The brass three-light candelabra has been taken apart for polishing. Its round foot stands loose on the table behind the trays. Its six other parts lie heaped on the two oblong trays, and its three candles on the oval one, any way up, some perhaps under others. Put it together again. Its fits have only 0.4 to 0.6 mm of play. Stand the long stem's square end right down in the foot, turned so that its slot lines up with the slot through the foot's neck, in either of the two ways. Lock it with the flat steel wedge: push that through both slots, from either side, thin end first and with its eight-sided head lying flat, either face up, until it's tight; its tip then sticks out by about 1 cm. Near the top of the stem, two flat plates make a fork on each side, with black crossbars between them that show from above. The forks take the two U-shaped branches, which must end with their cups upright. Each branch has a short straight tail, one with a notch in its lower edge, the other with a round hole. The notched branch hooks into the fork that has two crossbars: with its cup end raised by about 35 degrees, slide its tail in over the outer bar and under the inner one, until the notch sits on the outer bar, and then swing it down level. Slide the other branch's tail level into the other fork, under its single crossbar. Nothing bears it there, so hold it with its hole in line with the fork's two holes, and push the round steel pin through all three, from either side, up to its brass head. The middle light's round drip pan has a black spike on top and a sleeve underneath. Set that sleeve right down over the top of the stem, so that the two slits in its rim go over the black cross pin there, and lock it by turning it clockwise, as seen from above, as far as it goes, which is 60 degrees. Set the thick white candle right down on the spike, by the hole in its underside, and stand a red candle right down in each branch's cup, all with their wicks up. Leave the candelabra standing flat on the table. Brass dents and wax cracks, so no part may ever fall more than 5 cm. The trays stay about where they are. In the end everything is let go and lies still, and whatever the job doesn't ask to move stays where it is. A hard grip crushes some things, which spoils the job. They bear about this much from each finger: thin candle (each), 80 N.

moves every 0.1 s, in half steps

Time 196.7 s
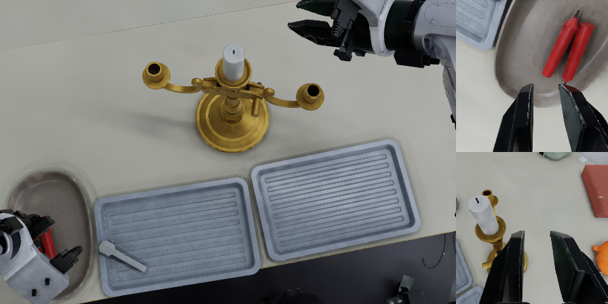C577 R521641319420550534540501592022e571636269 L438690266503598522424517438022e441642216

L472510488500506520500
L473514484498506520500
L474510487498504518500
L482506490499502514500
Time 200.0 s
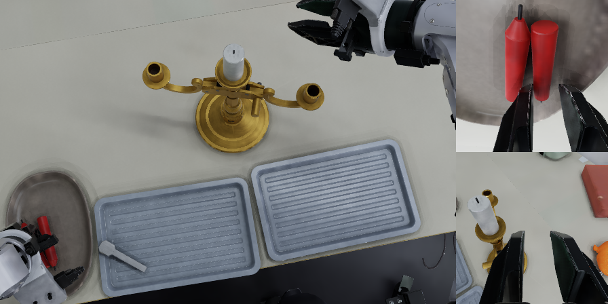C577 R521641319420550534540501592022e571636269 L430703265481594530415500447022e442648211

L504504503
L504502503
L504502503
L502502502500500498484
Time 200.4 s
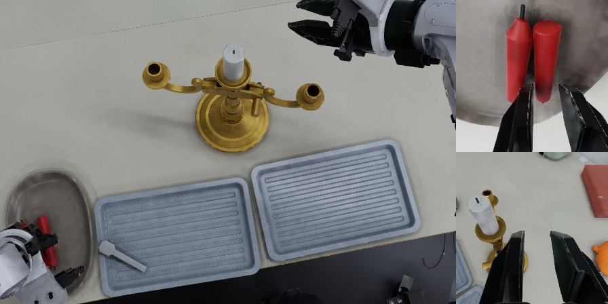C577 R521641319420550534540501592022e571636269 L430704265482594530415500448018e442648211

L502500500500500500484
L502500500500500500492
L502500500500500500493
L502500500500500500493
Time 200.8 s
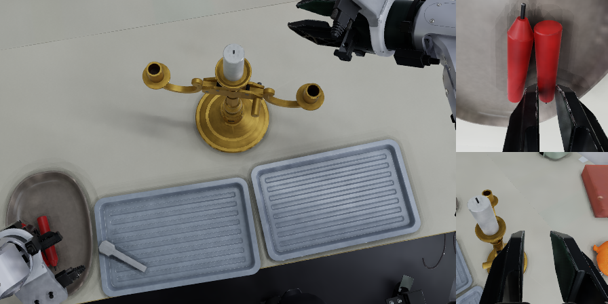C577 R521641319420550534540501592022e571636269 L431704265482594530415500448013e442648211

hold
hold
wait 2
L502488500
L502474500
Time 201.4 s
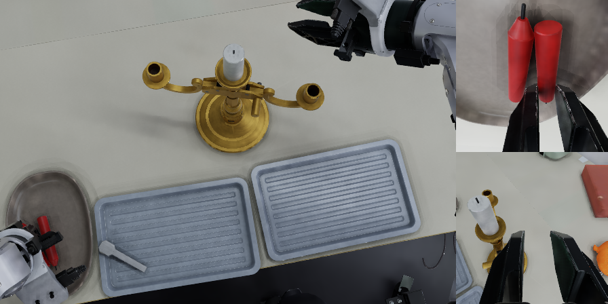C577 R521641319420550534540501592022e571636269 L431703265482594530415500448013e442648211

L502452509504504499490
L505434517508506500490
L515432536516512499490
L522436550523516499490
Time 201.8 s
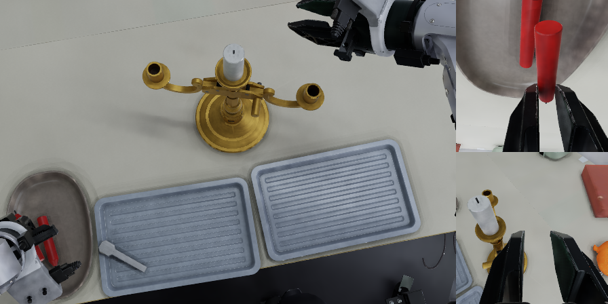C577 R521641319420550534540501592022e571636269 L432694269484592536413503451013e441644212

L528446563529520500490
L531450568532522503490
L517468546524514505490
L519466547526516503490
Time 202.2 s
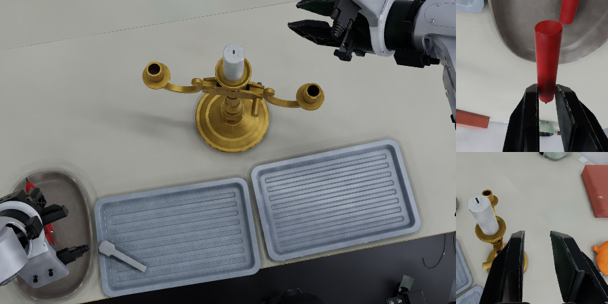C577 R521641319420550534540501592022e571636269 L437687278489586551408510462013e441645213

L524460554530518502490
L532452564536524503490
L534450564538524504490
L534450562538524504490
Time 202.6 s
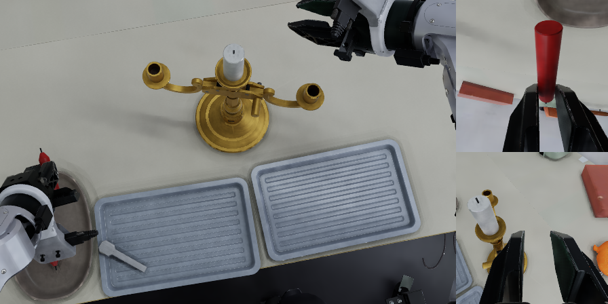C577 R521641319420550534540501592022e571636269 L444681288497574567404516478013e442646215

L535448560538524504490
L535446558538524504490
L536448554538524504490
L537450550538524504490
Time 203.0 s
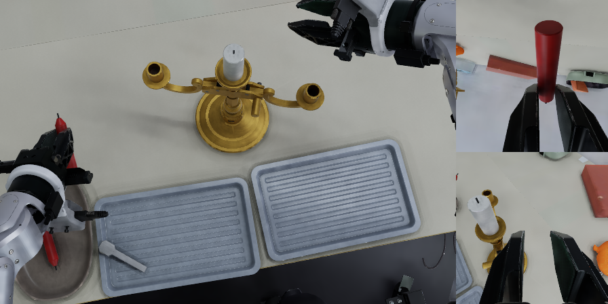C577 R521641319420550534540501592022e571636269 L450673297508559581402519495013e443649217

L537450548538524504490
L540448545538524504490
L540448543538526504490
L541450539538526504490
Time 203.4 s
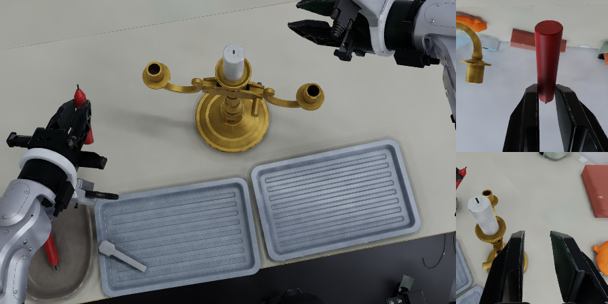C577 R521641319420550534540501592022e571636269 L458666304521541589403518514013e444651220

L539450537538524504490e503496515
L540450533538524504490e501492516
L541450529538524504490
L543454527538524502490
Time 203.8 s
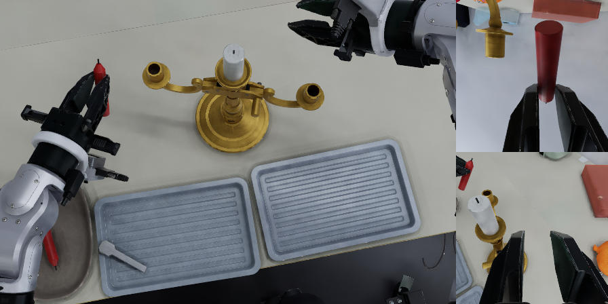C577 R521641319420550534540501592022e571636269 L465659310534521592406513532013e444651223

L544452525538524502490
L543448521538524504490e508498528
L543448519538524504490e508490530
L546454514538524504490
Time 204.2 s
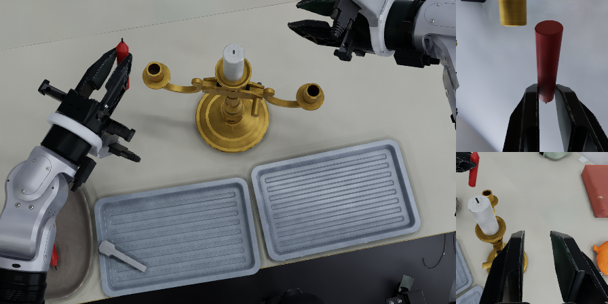C577 R521641319420550534540501592022e571636269 L472652314546504589411505545013e446652227

L547456512538524502490
L538468506530520504490
L526478503522514504490
L520488500516510503490
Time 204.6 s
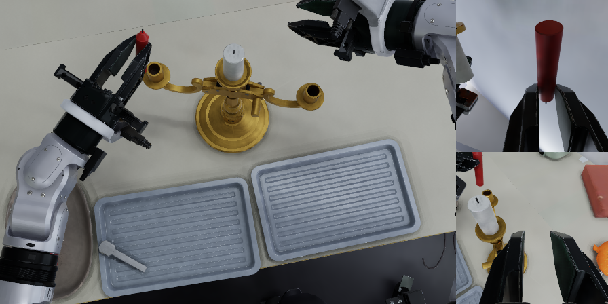C577 R521641319420550534540501592022e571636269 L479647315556490583417496555013e448652232

L518488502514508501490
L512494500512506502490
L510500500510504502490e502490511
L506498499508502502490e500486508
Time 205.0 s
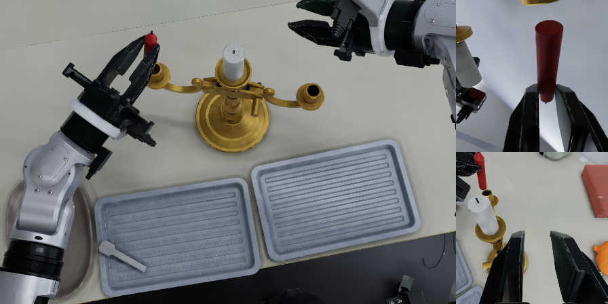C577 R521641319420550534540501592022e571636269 L482647315559486579419492559013e449652233

L504496501
L500492502
L499488504
L500486502
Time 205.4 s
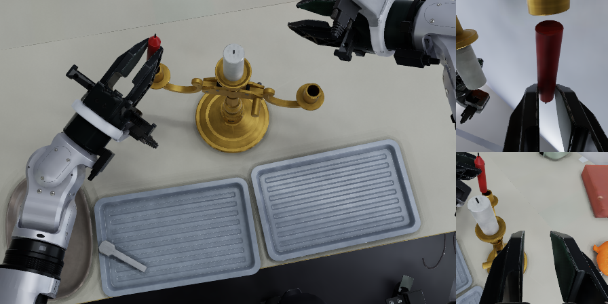C577 R521641319420550534540501592022e571636269 L482648315560485579420492559013e449651234

L500486502
L500490502
L500492502
L500496500
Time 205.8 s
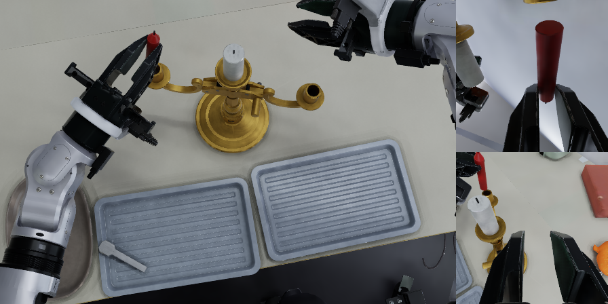C577 R521641319420550534540501592022e571636269 L482647315560484579420491559013e449651234

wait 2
L500504500
L500510500
L500514500498502500490
L498520500
